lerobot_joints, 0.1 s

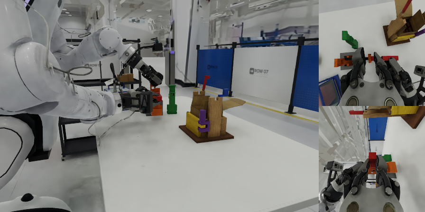R joints -71 -68 16 -87 18 -22 -59, 415 -21 110, 98 17 1, 1 3 -100, 18. L joints 64 -67 -42 -114 69 39 -60, 451 51 159, 71 -26 -65, -27 -96 9, 21. Camera 161 -746 267, 33 91 -24, 94 -34 0
{"right_j1.pos": -70.7, "right_j2.pos": -68.3, "right_j3.pos": 15.8, "right_j4.pos": -86.6, "right_j5.pos": 17.6, "right_j6.pos": -22.0, "right_j7.pos": -58.6, "right_grip.pos": 17, "left_j1.pos": 64.5, "left_j2.pos": -66.7, "left_j3.pos": -41.7, "left_j4.pos": -114.2, "left_j5.pos": 68.5, "left_j6.pos": 38.6, "left_j7.pos": -60.1, "left_grip.pos": 21}

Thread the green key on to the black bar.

{"right_j1.pos": -70.7, "right_j2.pos": -68.3, "right_j3.pos": 15.8, "right_j4.pos": -86.6, "right_j5.pos": 17.6, "right_j6.pos": -22.0, "right_j7.pos": -58.6, "right_grip.pos": 0, "left_j1.pos": 63.6, "left_j2.pos": -65.2, "left_j3.pos": -45.8, "left_j4.pos": -111.7, "left_j5.pos": 66.5, "left_j6.pos": 34.2, "left_j7.pos": -59.5, "left_grip.pos": 30}
